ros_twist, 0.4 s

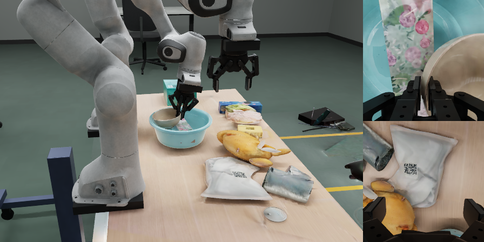R 335 -248 336, 2 2 -100, -100 2 -2, 85. L 240 114 106, -19 2 -98, -98 -2 19, 7. Camera 36 -1167 658, 15 90 -41, 99 -16 1

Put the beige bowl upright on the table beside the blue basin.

right_twist: {linear: {x: 0.000, y: 0.000, z: 0.000}, angular: {x: 0.00, y: 0.00, z: 0.00}}
right_gripper: {position: 0.085}
left_twist: {linear: {x: 0.001, y: -0.001, z: 0.100}, angular: {x: -0.03, y: 0.22, z: 0.00}}
left_gripper: {position: 0.000}
